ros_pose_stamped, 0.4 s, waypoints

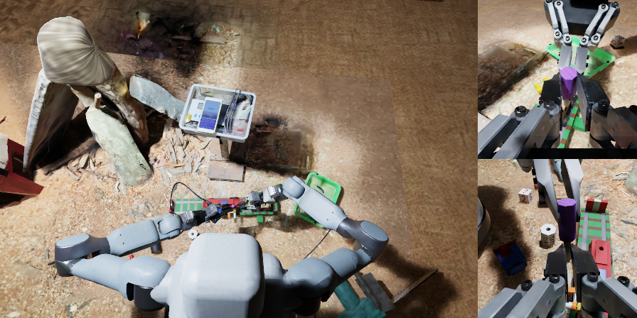R 331 -9 287, -19 84 -50, 97 24 3, 6. L 326 7 319, 39 -87 -30, -91 -41 1, 13. Camera 25 -30 1568, 40 1 -92, 3 -100 0
right_pose: {position: {x: 0.3312, y: -0.0092, z: 0.2865}, orientation: {x: -0.529, y: -0.686, z: -0.320, w: 0.383}}
right_gripper: {position: 0.0061}
left_pose: {position: {x: 0.3257, y: 0.0069, z: 0.3185}, orientation: {x: 0.680, y: -0.436, z: 0.494, w: 0.322}}
left_gripper: {position: 0.0134}

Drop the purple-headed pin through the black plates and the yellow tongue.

right_pose: {position: {x: 0.3312, y: -0.0091, z: 0.2858}, orientation: {x: -0.529, y: -0.686, z: -0.320, w: 0.383}}
right_gripper: {position: 0.0188}
left_pose: {position: {x: 0.3257, y: 0.0058, z: 0.3194}, orientation: {x: 0.679, y: -0.437, z: 0.494, w: 0.323}}
left_gripper: {position: 0.0000}
